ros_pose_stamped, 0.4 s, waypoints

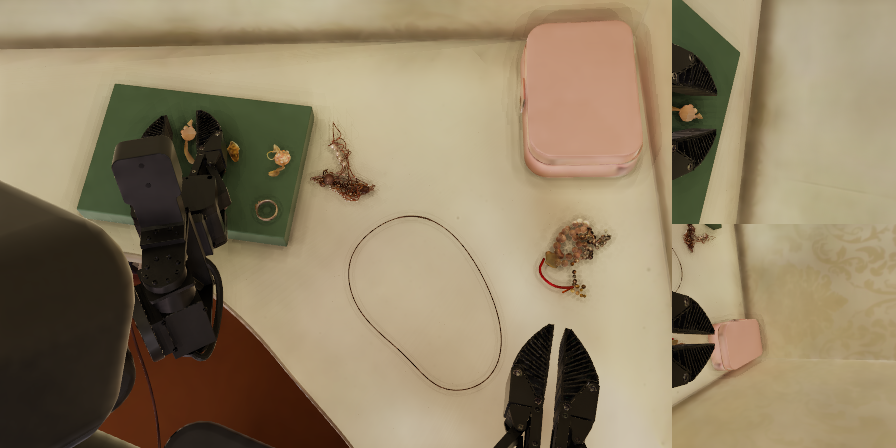R 257 -220 200, 95 16 -28, 16 -99 -2, 8. L 388 198 48, 80 46 -38, 50 -87 0, 30. Camera 68 -185 870, 31 22 -93, 38 -92 -9
right_pose: {position: {x: 0.2575, y: -0.2201, z: 0.1998}, orientation: {x: -0.798, y: -0.056, z: -0.598, w: 0.057}}
right_gripper: {position: 0.0076}
left_pose: {position: {x: 0.3878, y: 0.1982, z: 0.0483}, orientation: {x: -0.803, y: -0.214, z: -0.537, w: 0.145}}
left_gripper: {position: 0.0303}

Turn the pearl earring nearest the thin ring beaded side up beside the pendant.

right_pose: {position: {x: 0.2574, y: -0.2201, z: 0.1996}, orientation: {x: -0.798, y: -0.056, z: -0.597, w: 0.057}}
right_gripper: {position: 0.0072}
left_pose: {position: {x: 0.3888, y: 0.1973, z: 0.0413}, orientation: {x: -0.803, y: -0.215, z: -0.538, w: 0.143}}
left_gripper: {position: 0.0315}
